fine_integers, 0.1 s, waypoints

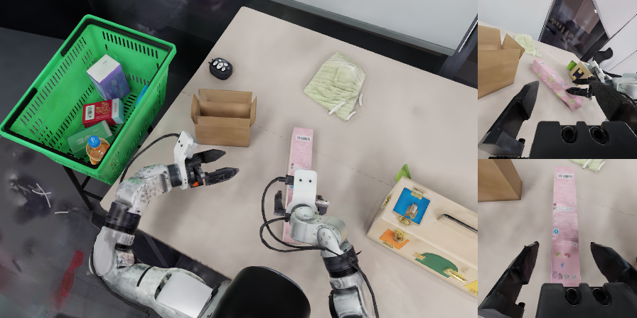R 337 64 84, 62 27 -74, 40 -92 0, 79. L 295 228 179, 75 -64 -18, -47 -70 53, 78. Camera -68 -10 1060, 39 22 -89, 50 -87 0
33729,6411,8424,-27383,-5753,-10583,7900,29519,22774,17948,19505,-1332,13150,7847

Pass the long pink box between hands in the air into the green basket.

35590,6963,6328,-27271,-5828,-10681,7900,29478,22747,17936,19545,-1354,13147,7900
